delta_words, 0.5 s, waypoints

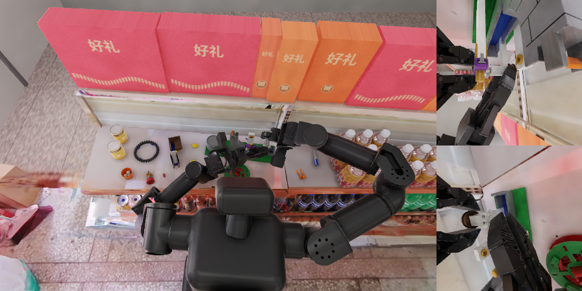R 242 983 655, -15 83 53, -95 -27 15, 36. L 223 986 580, 91 23 35, 26 -97 -3, 16. Camera 1088, 1 85 53, 100 -1 0

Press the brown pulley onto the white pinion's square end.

R left 2 down 2 near 8 tipaway 0 close 11 L up 1 tipaway 0 close 16
